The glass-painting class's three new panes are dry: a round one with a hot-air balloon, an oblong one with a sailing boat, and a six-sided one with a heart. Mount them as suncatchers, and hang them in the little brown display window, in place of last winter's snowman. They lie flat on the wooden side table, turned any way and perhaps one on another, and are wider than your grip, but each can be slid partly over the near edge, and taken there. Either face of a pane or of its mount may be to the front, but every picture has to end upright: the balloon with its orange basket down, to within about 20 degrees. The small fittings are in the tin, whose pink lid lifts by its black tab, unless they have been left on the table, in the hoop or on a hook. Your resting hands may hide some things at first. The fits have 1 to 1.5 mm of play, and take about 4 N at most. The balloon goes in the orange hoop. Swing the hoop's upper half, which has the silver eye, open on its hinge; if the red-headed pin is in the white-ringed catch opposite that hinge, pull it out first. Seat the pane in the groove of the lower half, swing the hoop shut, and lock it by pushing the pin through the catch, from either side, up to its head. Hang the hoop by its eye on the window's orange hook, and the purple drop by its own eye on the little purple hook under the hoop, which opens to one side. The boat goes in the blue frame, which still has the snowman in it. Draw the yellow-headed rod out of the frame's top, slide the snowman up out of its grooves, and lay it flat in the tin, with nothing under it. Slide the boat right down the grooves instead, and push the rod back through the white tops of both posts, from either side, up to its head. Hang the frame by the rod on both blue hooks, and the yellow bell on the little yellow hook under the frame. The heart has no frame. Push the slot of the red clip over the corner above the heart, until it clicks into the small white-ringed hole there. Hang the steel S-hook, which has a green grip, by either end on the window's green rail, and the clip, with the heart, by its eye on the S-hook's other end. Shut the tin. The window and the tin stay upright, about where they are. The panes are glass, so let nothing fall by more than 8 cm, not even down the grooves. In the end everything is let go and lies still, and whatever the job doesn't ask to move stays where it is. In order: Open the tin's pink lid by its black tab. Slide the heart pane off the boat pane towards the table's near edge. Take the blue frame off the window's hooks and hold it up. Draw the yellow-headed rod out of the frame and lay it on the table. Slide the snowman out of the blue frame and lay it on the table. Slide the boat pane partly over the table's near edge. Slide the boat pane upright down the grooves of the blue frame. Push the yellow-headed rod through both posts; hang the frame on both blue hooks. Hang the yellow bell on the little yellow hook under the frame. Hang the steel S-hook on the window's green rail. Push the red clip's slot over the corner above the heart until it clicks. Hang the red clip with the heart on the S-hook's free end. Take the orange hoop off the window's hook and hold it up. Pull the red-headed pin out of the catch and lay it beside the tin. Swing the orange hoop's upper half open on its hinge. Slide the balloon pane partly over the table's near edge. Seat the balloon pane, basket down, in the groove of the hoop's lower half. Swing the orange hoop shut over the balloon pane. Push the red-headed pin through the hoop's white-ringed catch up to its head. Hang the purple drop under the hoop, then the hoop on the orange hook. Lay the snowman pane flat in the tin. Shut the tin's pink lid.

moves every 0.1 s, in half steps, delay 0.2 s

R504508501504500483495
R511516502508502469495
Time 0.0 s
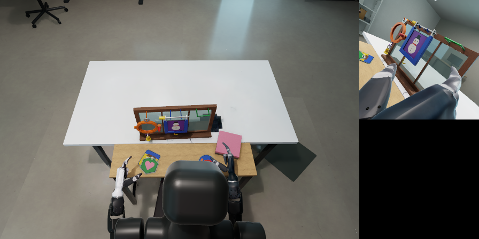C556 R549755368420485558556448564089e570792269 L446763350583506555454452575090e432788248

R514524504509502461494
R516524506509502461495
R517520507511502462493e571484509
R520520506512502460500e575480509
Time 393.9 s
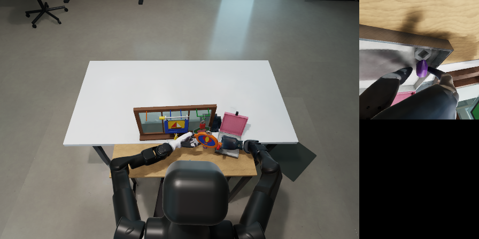C556 R566796401478584549403479491025e604731334 L530755381592499462538510592012e428744341

R501496503
R501496503
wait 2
R499498502502500501490
R497498501502500501490
R497498501500500500489
R497498501500500500494
R499498502500500500490
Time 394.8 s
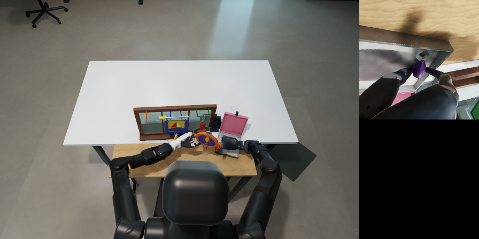C556 R566796401477584549403479491016e604731334 L530755381592499462538510592012e428744341

R499498502500500500490
R501498503500500500490
hold
hold
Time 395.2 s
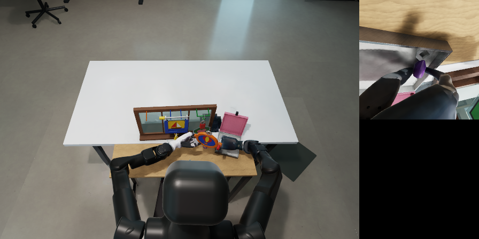C556 R566796401477584549403479491016e604731334 L530755381592499462538510592012e428744341

hold
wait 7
R502476497
R505452496
R511428491498504506490
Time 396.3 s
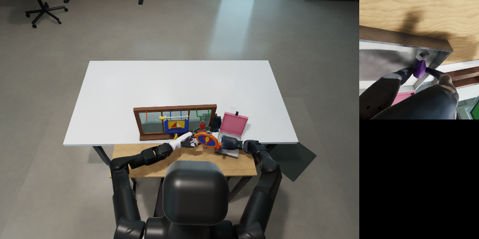C556 R565796400477584549403478491016e605730334 L530755381592499462538510592012e428744341

R518414488497510512490
R519436489496508509490
R518462488493512514490e526468486
R508480484486518524490e519486486
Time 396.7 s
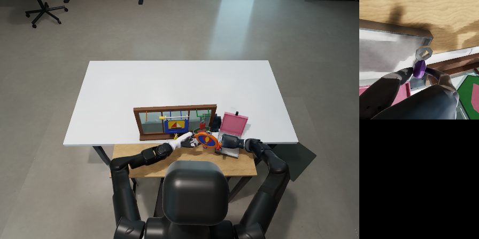C556 R565784398472584547404471494016e611724331 L530755381592499462538510592012e428744341

R495484482486518529490
R494492479486518532490
R499506473483518529490
R501516469480518530490
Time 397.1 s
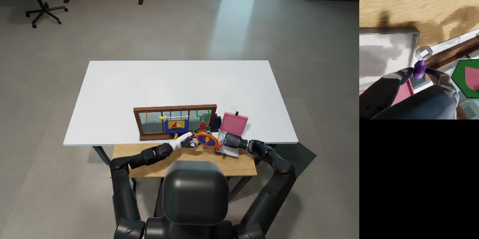C556 R563779396460581543412453508016e615722329 L530755381592499462538510592012e429744341

R500514471480518530490 L522500493486500500492
R497514472480518530490e513520480 L543500485471498500492
R495514471480518530490e513520480 L559498477464500500492
R493506474483516529490 L564490473465502498492
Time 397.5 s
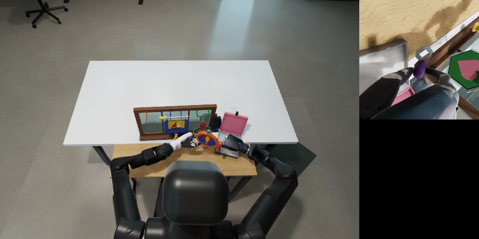C556 R561781391448576538427437525016e617727325 L532757381593496464536521591012e430745342

R492502476482516531490 L563488477465500498492
R495508475480518530490 L563488477465500498492
R493510474480518530490 L541490482482502498492
R492510473480518530490 L519490489
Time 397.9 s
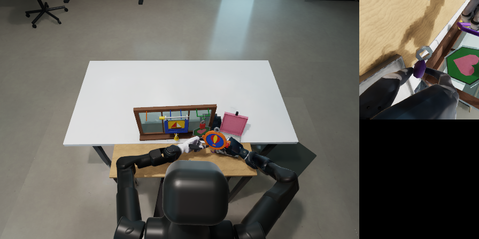C556 R558780388436568536446427541016e619731321 L543756377594487468535544583013e437745344

R492508473480518530490 L504494498e502474511
R491508475482518531490 L501496503e499470512
R491506475482516531490e510544463 L499496504
R488510475480516530490e508548459 L499496504
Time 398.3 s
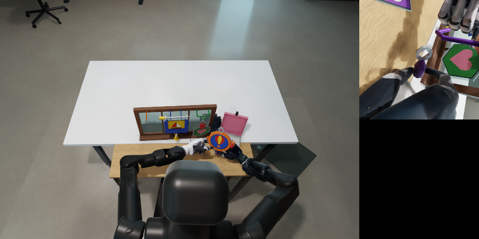C556 R555780384427557538468423555016e621736317 L546755374593485467537545581013e440744345

R488520468476516529490
R484526466476516529490
R480512472479516532490
R479504477481516533490 Le500484507
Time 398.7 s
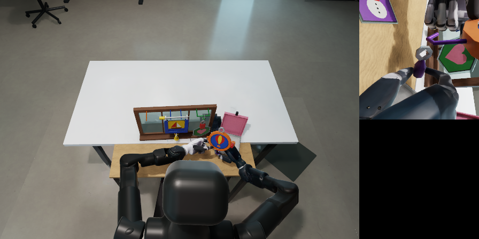C556 R553779381421545541492426567015e622743312 L546755375593485467536545582013e440742346

R477506473481516533490e493556457 Le500484507
R478504476481516533490e490562453
R477522466476514532490
R475528462475514531490
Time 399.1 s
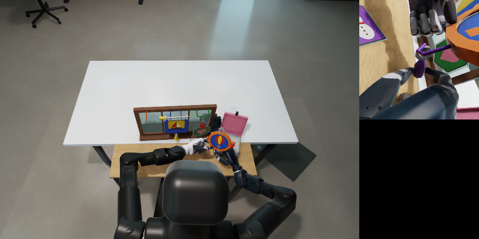C556 R550775380417529548518433572015e620750307 L546755375593486467536544582013e440741346

R477508473478516533490
R475502476481514533490e473562453
R475502476481514533490e466570446
R470516466477514535490
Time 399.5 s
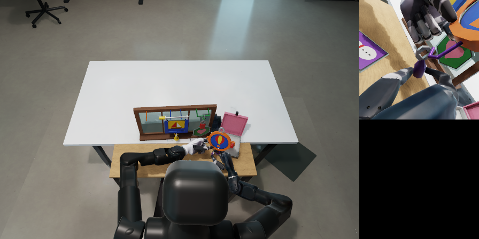C556 R547775377418518554539449576015e617760300 L546755375593485467536544582013e440740347

R469518467475514534490
R478496483480516534490
R489488495488508521490e467542463
R494486501496502509490e476532467
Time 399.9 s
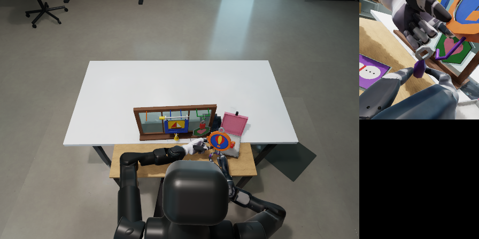C556 R543776373422508562557471577015e611769293 L546755375593485467536544582013e440740347

R498504496495500504490
R495506497493498503490
R504494505
R504488508
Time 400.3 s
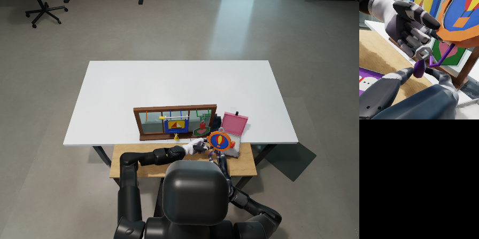C556 R544774374422506563560475576015e608773290 L546755375593485467536544582013e440740347

R504490505e496506492
R502490504e496506492
hold
R493510493
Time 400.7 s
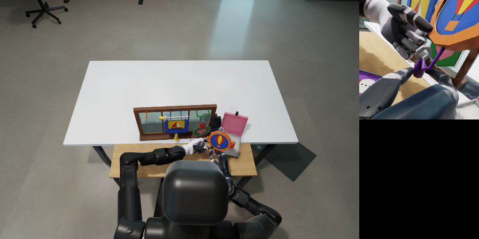C556 R545771376423505564560474575015e608773290 L546755375593485467536544582013e440740347

R498504496
hold
hold
hold
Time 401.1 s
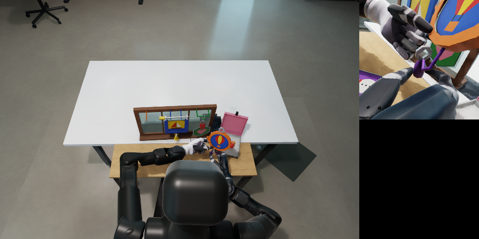C556 R544772375422506563560475576015e608773290 L546755375593485467536544582013e440740347

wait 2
R504500498
R509502494
R513504492
R516504491
R517504492
R517504492
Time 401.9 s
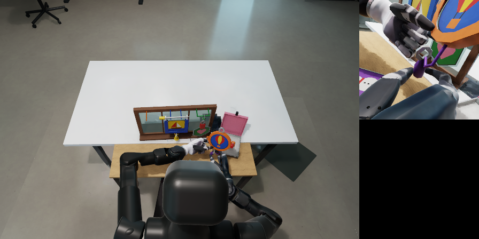C556 R545773374422506562559476577015e609773288 L546755375593485467536544582013e440740347

R516506491e504502479
R516508491e503504478
R512514489
R511516491
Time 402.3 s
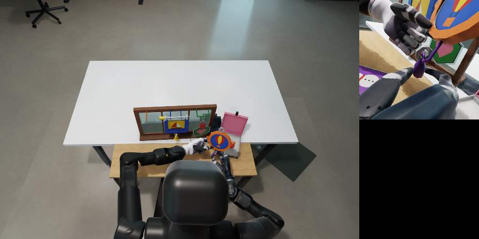C556 R548773373422506562559475577015e610773286 L546755375593485467536544582013e440740347

R508510496
R506508499
R503502499
hold
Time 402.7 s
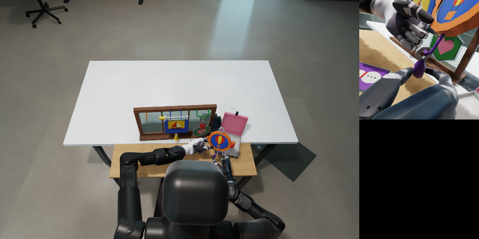C556 R549775371422506562559476577015e610773284 L546755375593485467536544582013e440740347

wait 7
R502504501
R503506499
R503510499
R500500500
R500500500
